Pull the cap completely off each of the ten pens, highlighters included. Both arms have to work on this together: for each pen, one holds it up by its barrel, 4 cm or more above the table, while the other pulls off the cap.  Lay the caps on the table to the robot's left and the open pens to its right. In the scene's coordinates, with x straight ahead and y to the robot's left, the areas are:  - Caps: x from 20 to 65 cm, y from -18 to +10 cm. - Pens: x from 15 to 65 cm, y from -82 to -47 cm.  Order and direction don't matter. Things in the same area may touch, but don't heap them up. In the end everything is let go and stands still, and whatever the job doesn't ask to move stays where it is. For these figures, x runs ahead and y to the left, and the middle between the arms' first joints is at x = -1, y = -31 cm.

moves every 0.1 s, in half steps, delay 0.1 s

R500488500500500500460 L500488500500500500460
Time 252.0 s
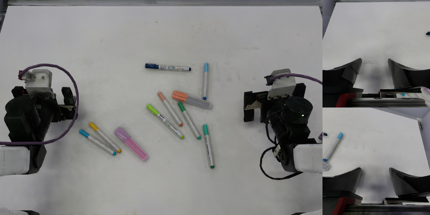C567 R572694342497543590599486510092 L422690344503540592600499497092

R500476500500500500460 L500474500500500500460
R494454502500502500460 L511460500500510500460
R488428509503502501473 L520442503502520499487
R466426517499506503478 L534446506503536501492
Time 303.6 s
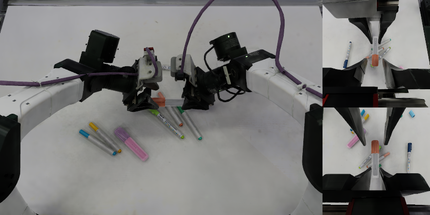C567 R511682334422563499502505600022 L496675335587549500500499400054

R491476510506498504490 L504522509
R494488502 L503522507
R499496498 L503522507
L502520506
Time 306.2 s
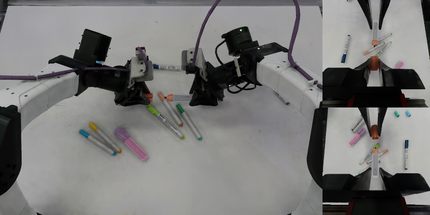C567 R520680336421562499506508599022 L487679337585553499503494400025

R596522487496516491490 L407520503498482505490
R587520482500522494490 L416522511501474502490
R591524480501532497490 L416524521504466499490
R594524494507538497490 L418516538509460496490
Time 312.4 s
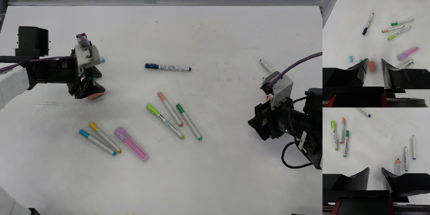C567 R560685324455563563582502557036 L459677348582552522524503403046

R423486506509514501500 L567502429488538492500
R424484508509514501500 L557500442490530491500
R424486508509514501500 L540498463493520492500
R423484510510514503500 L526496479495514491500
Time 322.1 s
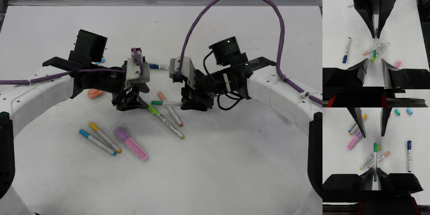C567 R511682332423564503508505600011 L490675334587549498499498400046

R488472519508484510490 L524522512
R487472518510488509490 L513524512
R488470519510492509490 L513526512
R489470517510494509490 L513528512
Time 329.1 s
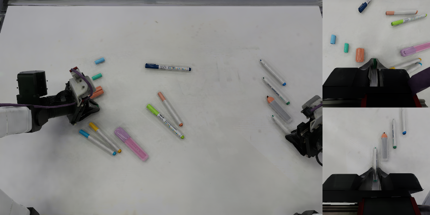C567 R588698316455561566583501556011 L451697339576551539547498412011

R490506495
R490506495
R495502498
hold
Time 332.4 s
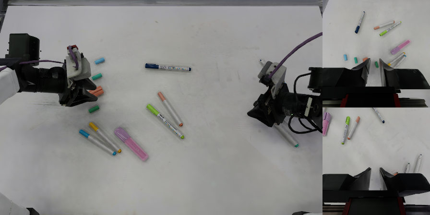C567 R558686332432560543557506582025 L454677340584552516518501402032

R436486578509482495500 L510498486495506491500
R435486576509482495500 L509498490495504491500
R433486572509482495500 L507498491495504493500
R432488569509480495500 L507498495
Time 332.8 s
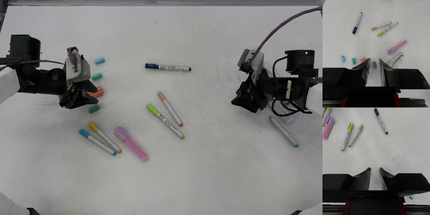C567 R547686341428559535547505588025 L455677338585551513516499401032

R431488565506480493500 L504498499
R430490563504478494500
R428492559504478494500
R428494558502476495500
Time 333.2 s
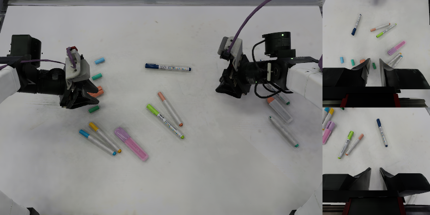C567 R537686351424559528537503593025 L456676338586549512515498401032

R426494552502476495500
R425494550502474495500
R423494546501476497500
R428494542501478497500
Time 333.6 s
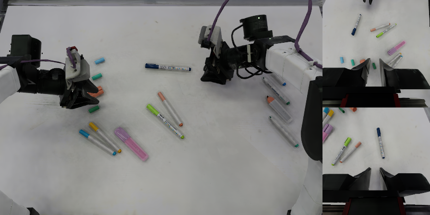C567 R526687360422560519525502597025 L456676338586549512515498401032

R444494528499484498500
R451492519500486500500
R456492515500488500500
R456488519503490501500
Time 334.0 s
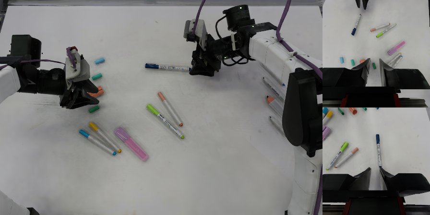C567 R519688365422561513518502598025 L456676338586549512515498401032

R458490518503492501500
R462490512501492502500
R471488509501494502500
R473486508
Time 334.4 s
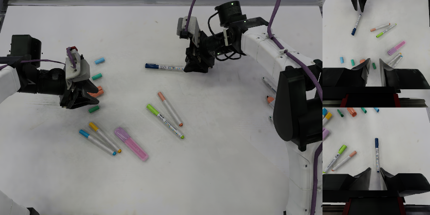C567 R515689368422561511515502599025 L456676338586549512515498401032

R473486508503494501500
R469486510503494501500
R466486513503494501500
R471490507503494501500
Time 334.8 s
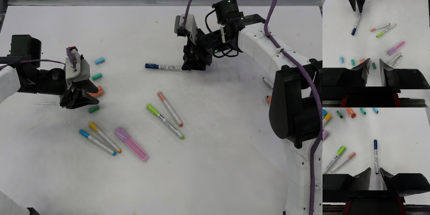C567 R513689370421561510514502599025 L456676338586549512515498401032

R475488503
R481488501
R482484503
R482484503
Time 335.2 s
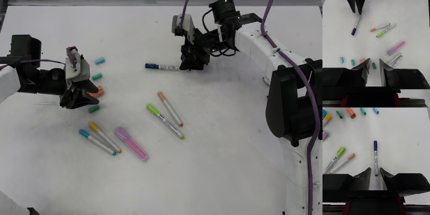C567 R512689370421561509513503599025 L456676338586549512515498401032

R482484503
R484486502
R489492500
R496496500
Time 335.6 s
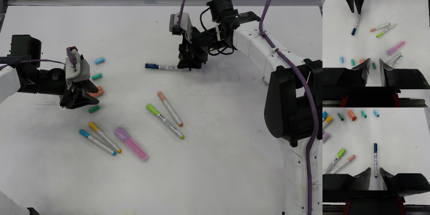C567 R510688370421561508512501599025 L456676338586549512515498401032

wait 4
R499510503
R497518503500498500500
R493534505
R491542505500496500500
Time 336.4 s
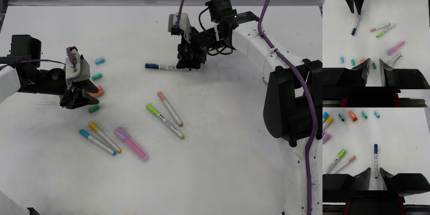C567 R510689370421561508511502599025 L456676338586549512515498401032

R490536508
R491526510504496500500
R489516511507496502500
R490510512510498503500
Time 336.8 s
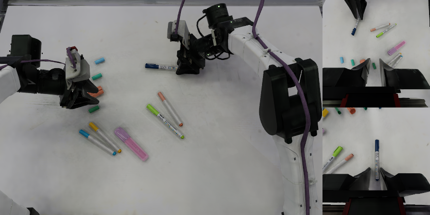C567 R510696369422562505510505599025 L456676338586549512515498401032

R492510512510498503500
R493510509508498503500
R493518505
R496526500
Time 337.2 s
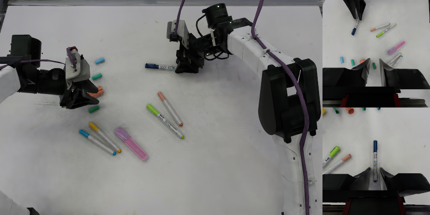C567 R509696371421561506510502600025 L456676338586549512515498401032

R497526499
R497522497
R499516496
R498514494
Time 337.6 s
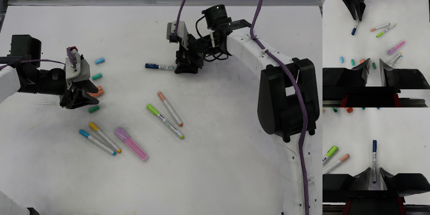C567 R509697372421561507509502600025 L456676338586549512515498401032

R498516494
R498516494
R499512496
R499508498
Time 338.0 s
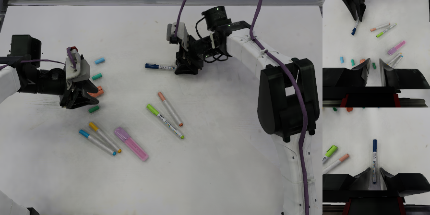C567 R509698371421560506509502600025 L456676338586549512515498401032

R499506498
R499506498
R500506496
R500504496
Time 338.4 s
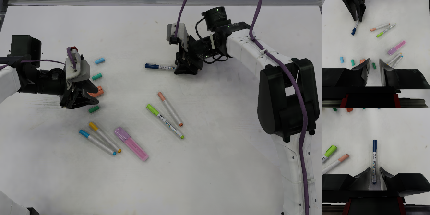C567 R508698371420560507509501600025 L456676338586549512515498401032

R501506497
R503504497
R503504497
R503504497
R501504497
R501504497
R503504497499502496475 L500500500500500500510
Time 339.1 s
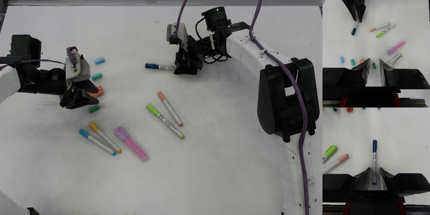C567 R508698371420559507509500600025 L456676338586549512515498401032

R503504497499500496475 L500500500500500500510
R503504497499500496484 L500500500500500500508
R503504497497502497491
R503504497497502497491
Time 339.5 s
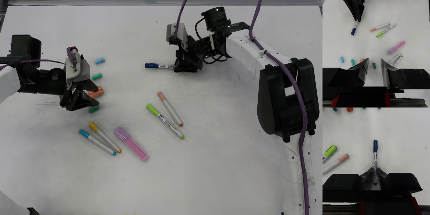C567 R508699371420559507508500600010 L456676338586549512515498401042

R501504497499502496491
R502504499
R502490499
R502476499
R501448497
R502420499
R503396501 L502500499
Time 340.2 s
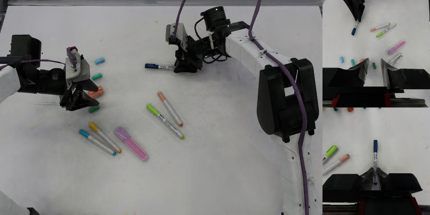C567 R508698370421561505508502600010 L456676338586549512515498401042

R502374506
R500368496511498506491 L521498498500502500500
R497366480515496511491 L539498496500504500500
R497372458518494513491 L565498492498508501500
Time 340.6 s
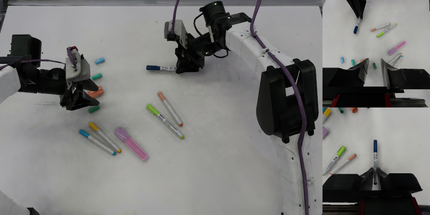C567 R509693367424565501509509599010 L457676338586549512514499401042

R495382442518492513491 L580498491498510501500
R495406436518492514491 L584498489498510501500
R492424439521492516491 L583498492498508501500
R492442441523492515491 L582500496498506501500
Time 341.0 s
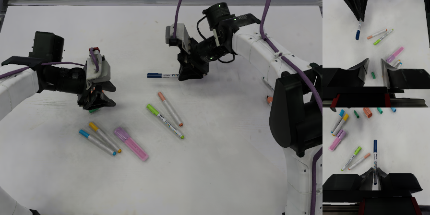C567 R511685354425566497507512599010 L469676336587549505507499400042

R489444449526490518491 L581500499498506501500
R485442456529492519491 L580502502498506501500
R485440465529492519491 L571500507
R484438480529494519491 L557498508500502500500
